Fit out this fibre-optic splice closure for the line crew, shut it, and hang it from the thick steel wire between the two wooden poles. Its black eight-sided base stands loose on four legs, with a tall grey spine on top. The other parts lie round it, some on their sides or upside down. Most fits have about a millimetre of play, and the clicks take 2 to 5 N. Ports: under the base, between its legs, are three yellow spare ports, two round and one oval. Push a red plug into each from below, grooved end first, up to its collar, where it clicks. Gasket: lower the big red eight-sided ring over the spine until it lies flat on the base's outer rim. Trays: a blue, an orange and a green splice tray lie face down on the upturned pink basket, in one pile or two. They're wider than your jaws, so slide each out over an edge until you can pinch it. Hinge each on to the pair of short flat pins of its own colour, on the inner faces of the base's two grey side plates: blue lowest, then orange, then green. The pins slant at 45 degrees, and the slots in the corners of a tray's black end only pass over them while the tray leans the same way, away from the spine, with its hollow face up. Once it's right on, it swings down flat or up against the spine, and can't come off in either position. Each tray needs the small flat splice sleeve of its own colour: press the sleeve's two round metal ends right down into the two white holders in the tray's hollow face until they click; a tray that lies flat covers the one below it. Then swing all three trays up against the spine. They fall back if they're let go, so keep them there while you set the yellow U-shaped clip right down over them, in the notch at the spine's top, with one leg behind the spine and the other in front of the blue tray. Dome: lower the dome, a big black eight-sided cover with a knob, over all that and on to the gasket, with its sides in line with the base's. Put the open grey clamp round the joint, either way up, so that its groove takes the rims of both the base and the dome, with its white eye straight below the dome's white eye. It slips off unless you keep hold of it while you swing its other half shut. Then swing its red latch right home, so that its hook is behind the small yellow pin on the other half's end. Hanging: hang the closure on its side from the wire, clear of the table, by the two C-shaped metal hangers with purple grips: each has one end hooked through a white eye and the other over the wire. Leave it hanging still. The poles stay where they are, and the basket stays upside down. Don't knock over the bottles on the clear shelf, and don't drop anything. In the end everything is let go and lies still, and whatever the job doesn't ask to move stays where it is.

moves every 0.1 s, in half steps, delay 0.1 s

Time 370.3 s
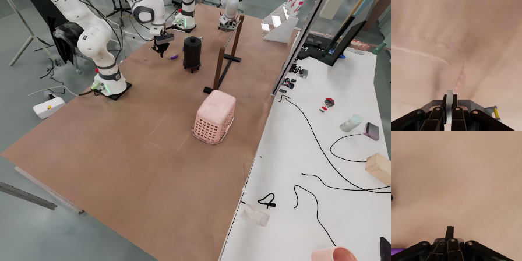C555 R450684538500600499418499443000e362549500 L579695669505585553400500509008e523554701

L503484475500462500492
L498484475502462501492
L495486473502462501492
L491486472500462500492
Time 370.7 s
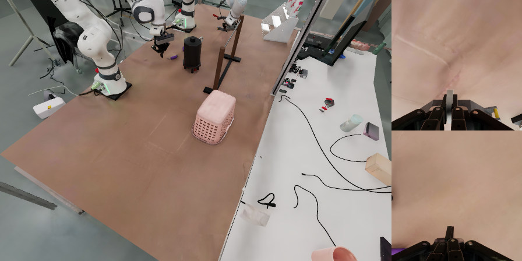C555 R450684538500600499418499443000e362549500 L579692664489585552402500481008e528557700

L488486470500462500492
L482486472500462500492
L479486470502462501492
L475488468502462501492
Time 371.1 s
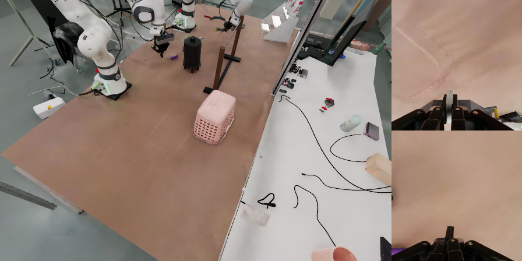C555 R450684538500600499418499443000e362549500 L576689658475585547411500454008e531559699

L471488467500462500492
L468490465500462500492
L461490464500462500492
L460488464500462500492
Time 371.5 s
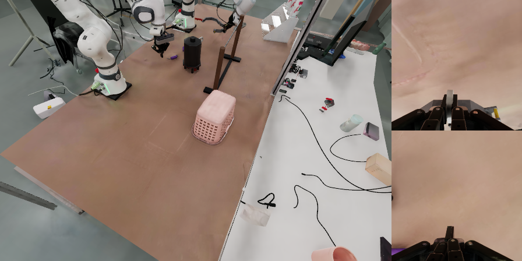C555 R450684538500600499418499443000e362549500 L570688651463585538428499431008e531559698

L453488463501462498492
L448490465501462498492
L443494462500462500492
L441494461498462499492
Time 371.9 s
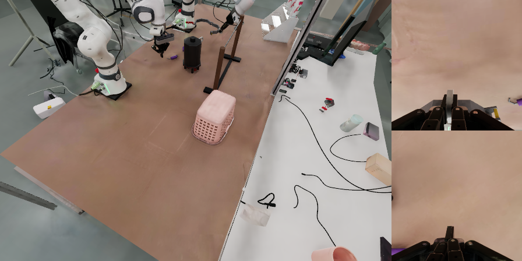C555 R450684538500600499418499443000e362549500 L560686643453584527450500413008e528558698

L464496477499478497492
L460496477501480498492
L452494466500470500492
L458498472498476499492
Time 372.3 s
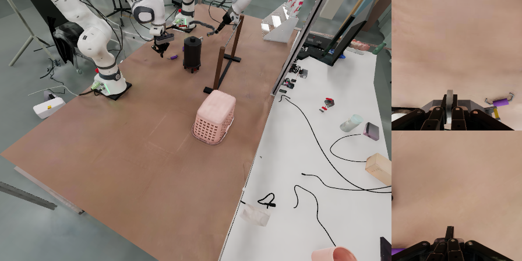C555 R450684538500600499418499443000e362549500 L551685637449584517468500405008e524555699

L458496476499476497492
L452494466501468498492
L461498471498476499492
L459500474501476498492
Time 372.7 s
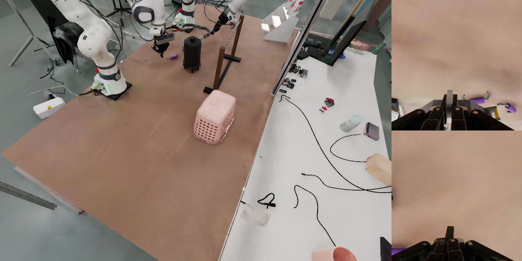C555 R450684538500600499418499443000e362549500 L542684631446584507486500401008e520553700

L455498464500466500492
L464500472498478499492
L463502471499478497492
L463500461501466498492
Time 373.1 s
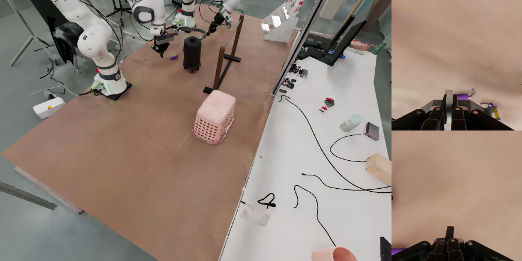C555 R450684538500600499418499443000e362549500 L533684625446584497506500400008e514551701

L451506449498460499492
L449510449499462497492
L464512446500462500492
L471516444500460500492
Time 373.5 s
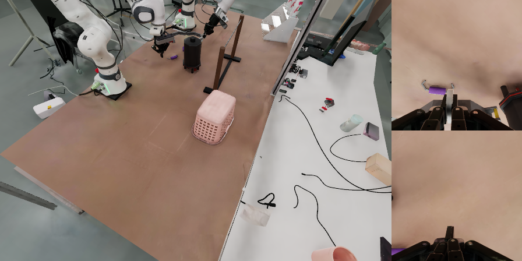C555 R450684538500600499418499443000e362549500 L524685615449584483532500405008e510550701

L482524439499460497492
L494534438499462497492
L501522461500478500492
L510524460500480500492
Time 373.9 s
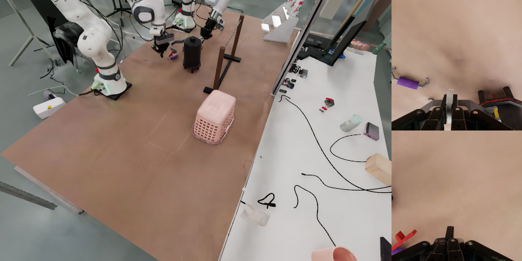C555 R450684538500600499418499443000e362549500 L520691603456585470556500417008e511551697

L517524450500472500492
L510530450499476497492
L500534449498482499492
L504526449500484500492
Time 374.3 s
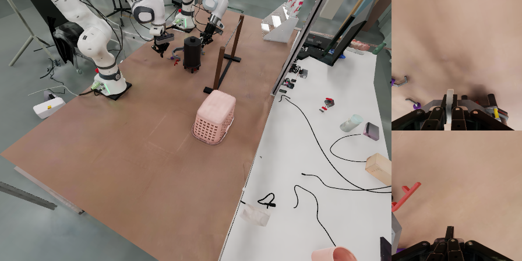C555 R450684538500600499418499443000e362549500 L522696594461585464568500427008e517556691

L500526447500486500492
L501520465501490498492
L500512476
L497510479
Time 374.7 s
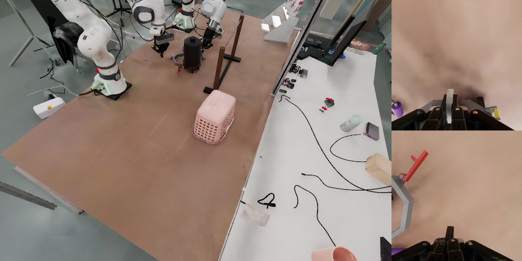C555 R450684538500600499418499443000e362549500 L522701586464585461574501433008e521560685

L496512476
L498514481
L500508487
L500506487
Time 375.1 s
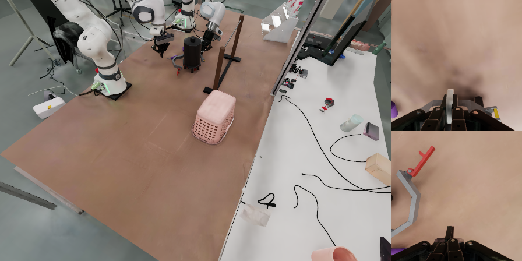C555 R450684538500600499418499443000e362549500 L521703582464585461574501433008e523563682

L500508487
L500508485
L500508487
L502504492
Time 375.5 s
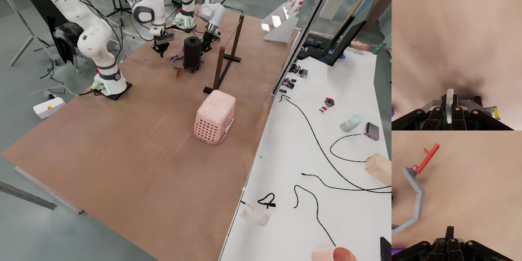C555 R450684538500600499418499443000e362549500 L520704579464585461574501433008e523564680

hold
L504500500
hold
hold
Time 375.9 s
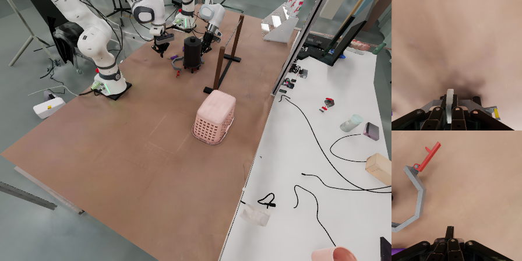C555 R450684538500600499418499443000e362549500 L520705579464585461575500433008e524565679

hold
hold
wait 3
R506510496509510504500 L499500493
R514522493518522508500 L498502486
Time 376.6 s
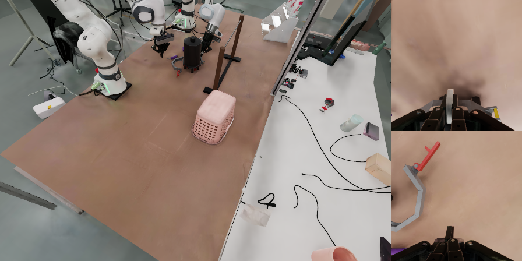C555 R450684538500600500417499444000e363549500 L520705579465585461575500433008e523565679

R519530491524528511500 L496502480
R519530491522526510500 L496504480
R517524497520526509500 L498502486
R518524495521526507500 L496502485
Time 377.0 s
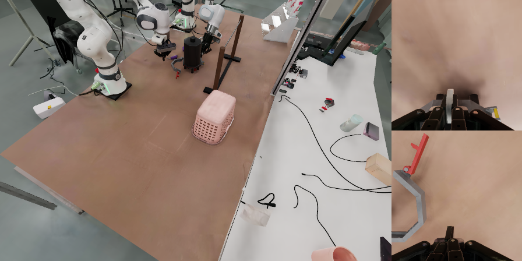C555 R453690536493599515408499461000e374547498 L519705576465585461575500433008e523566677

R519528493523526508500 L495502487
R519528493523526508500 L496504485
R519534493520526509500 L498502486
R516536494516522508500 L497502488
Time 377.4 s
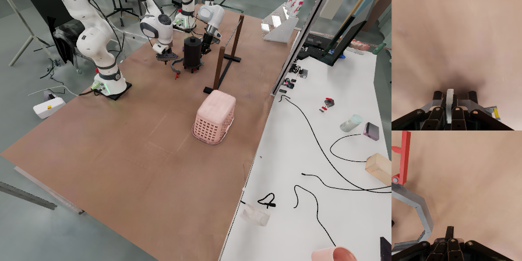C555 R457696535490595531402497480000e385547496 L518705573465585461575500433008e523566676

R512530497512514503500 L496502489
R509522500506508501500 L499502493
R504518502 L500502496
R499520502
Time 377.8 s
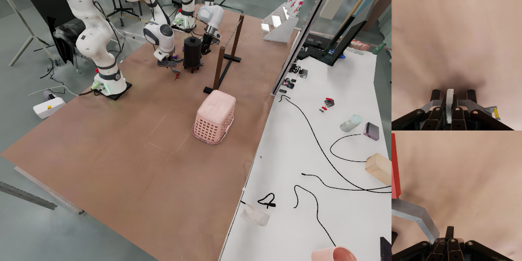C555 R459702534490592538401494489000e395549494 L518705572465585461575500433008e523567675

R504516502
R504514502
R502514501
R502516501503502499500
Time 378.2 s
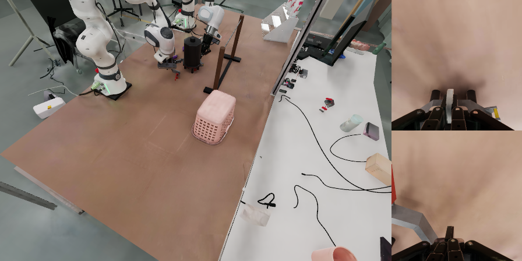C555 R459705534490592538401494489000e399550493 L518705572465585461575500433008e523567675

R502512501
R504504502
hold
hold
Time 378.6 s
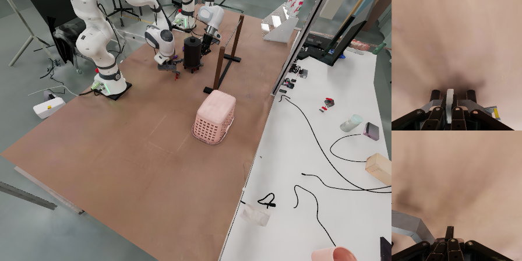C555 R459707534491591539401494490000e402551493 L518705571465585461575500433008e523567675

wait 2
R518500489
R538500476
R550500468
R549502470
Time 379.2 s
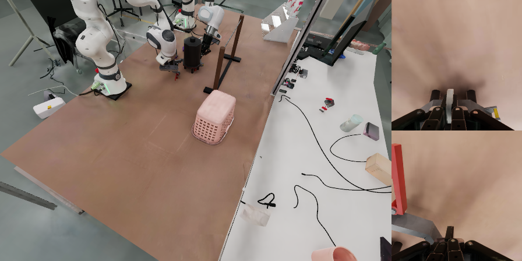C555 R464707531492592539401495490000e404551491 L518705571465585461575500433008e523567675

R550502479
R551500486
R553502490
R553502490
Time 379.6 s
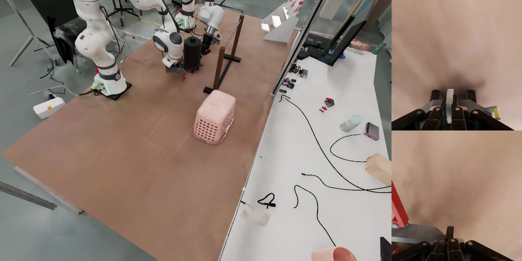C555 R474707527492592539401495490000e410554488 L518705571465585461575500433008e523567675

R555502495
R554502499
R555500506
R554502507
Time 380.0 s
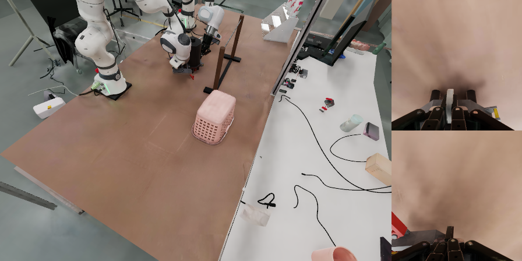C555 R485707526492591540401495490000e416557486 L518705571465585461575500433008e523567675

R552502511
R550502512
R542502515
R537502515
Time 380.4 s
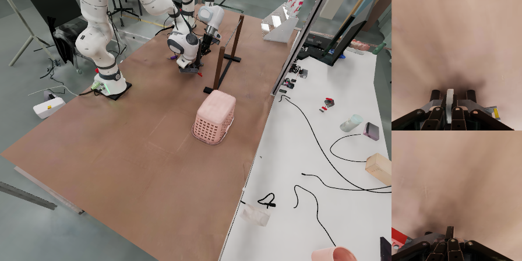C555 R495707528492591540401495490000e422561486 L518705571465585461575500433008e523567675

R533502515
R533502515
R531502514
R527502513
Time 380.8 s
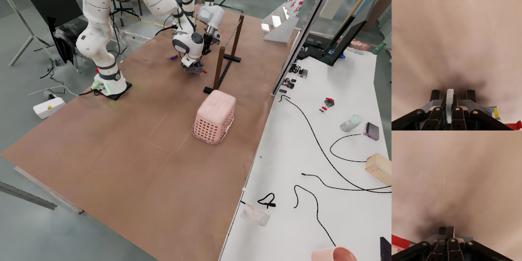C555 R502707532491591540401495490000e426563486 L518705571465585461575500433008e523567675

R518502508
R513502506
R510502507
R508502506
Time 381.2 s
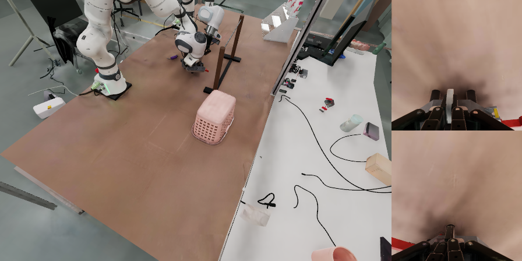C555 R506707534491591540401495490000e428565487 L518705571465585461575500433008e523567675

R508502506
R508502506
R508502506
R510502507
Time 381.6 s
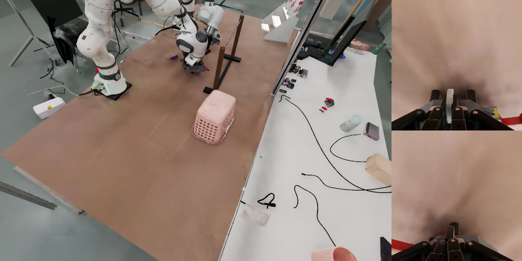C555 R507707535491591540401495490000e429566487 L518705571465585461575500433008e523567675

R511500510
R511500510
R505500509
R503500508
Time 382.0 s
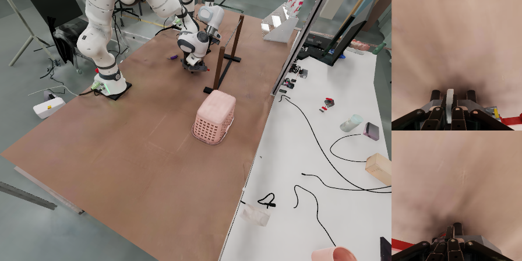C555 R509707535491592539401495490000e430566488 L518705572465585461575500433008e523567675

R501500507
R501500507
R501500507
R501500507
R501500507
R501500507
R501500507
R501500507
R501500507
R501500507
R501500507
R486500496
R470500484
R470500475496494500500
R488498470491490496500
R533498482483482494500
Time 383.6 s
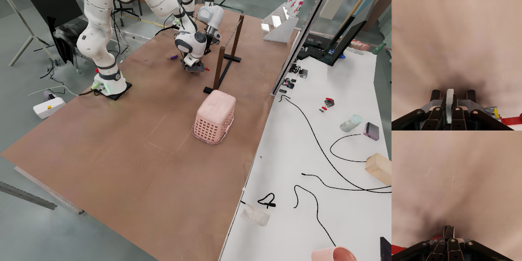C555 R505707532491592538401495487000e428565488 L518705571465585461575500433008e523567675

R559502492477476493500
R577502501473474496500
R574506497473474496500
R573504490474474494500
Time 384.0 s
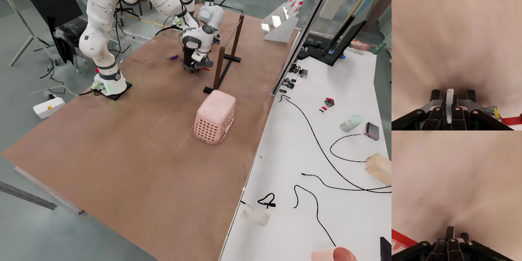C555 R516707532490597521405497471000e432569493 L518705571465585461575500433008e523567675

R572502492474474494500
R556502504484484497500
R542502513492494498500
R527502517
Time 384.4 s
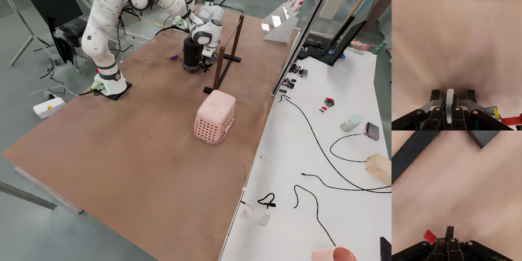C555 R529707534492599507410495457000e438576499 L518705571465585461575500433008e523567675

R523500522
R519500531
R516500532
R515502529
